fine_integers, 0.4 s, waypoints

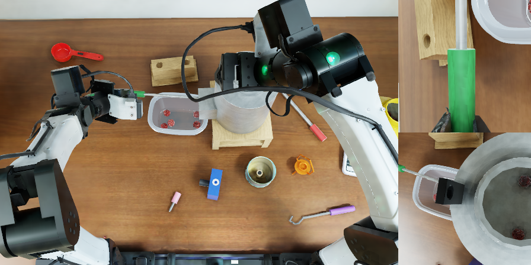R 360 -44 324, 39 37 -85, 19 -93 -32, 95. L 427 238 115, 61 -42 -67, -73 1 -68, 14. Camera 30 33 898, 35 1 -94, 1 -100 -1
35964,-4434,32372,-27119,-1721,-6026,9466,42673,23839,11541,-17153,20674,-11541,1450

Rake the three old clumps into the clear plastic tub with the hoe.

35918,-4379,32361,-27115,-1744,-5948,9471,41115,22404,11635,-17855,19926,-11616,0
